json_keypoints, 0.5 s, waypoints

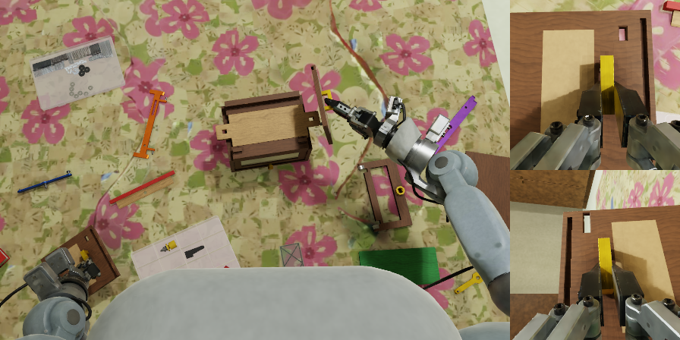R 504 -164 226, 61 78 -17, 3 -24 -97, 10. L 185 388 82, 44 14 -89, 53 -84 13, 10. Camera 97 6 1200, 26 0 -97, -2 -100 0
{"right": {"points": [431.6, -257.0, 245.8, 503.8, -160.2, 240.2, 504.9, -167.2, 211.1]}, "left": {"points": [132.7, 371.2, 188.8, 192.8, 375.0, 83.9, 176.9, 400.0, 80.0]}}

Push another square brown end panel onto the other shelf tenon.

{"right": {"points": [431.6, -257.0, 245.8, 504.0, -161.3, 235.3, 504.7, -166.1, 215.9]}, "left": {"points": [247.9, 313.9, 255.5, 326.3, 265.3, 178.1, 319.9, 279.3, 165.4]}}
